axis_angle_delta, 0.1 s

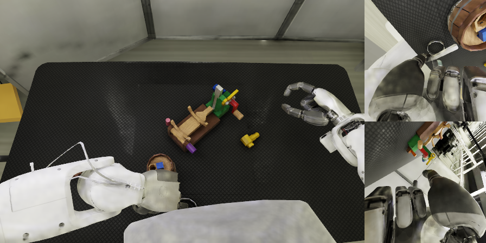R 546 -247 146, 29 82 -49, -95 32 -2, 30, tips -41 -78 199, -37 -112 198, -18 -77 99, 1 -78 93, 19 -85 82. L 253 88 116, 1 -2 -100, 29 -96 2, 7, tips -41 90 191, -41 104 192, -21 74 101, -1 77 95, 18 83 84. Camera 176 52 786, 42 0 -91, 1 -100 0

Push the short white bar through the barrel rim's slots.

right position: 0.0 0.0 0.0; rotation: -0.33 0.33 -0.88 0.1; gripper: 3.2; thumb: 0.0 0.0 0.0; index: 0.0 0.0 0.0
left position: -0.1 0.2 -0.4; rotation: 0.19 -0.35 -0.92 0.6; gripper: 0.0; thumb: 0.0 0.0 0.0; index: 0.0 0.1 0.0; little: 0.0 0.0 0.0
